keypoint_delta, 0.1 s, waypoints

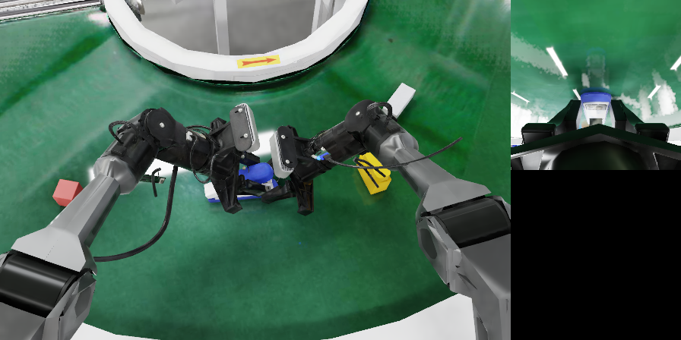R 22 813 407, -70 70 -11, 15 0 -99, 34. L -2 757 398, 66 74 10, -17 2 99, 41. Camera 829, 0 88 47, 100 0 0

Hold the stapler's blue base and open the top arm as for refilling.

R500500500505500466495500534 L502504503500499507500501497
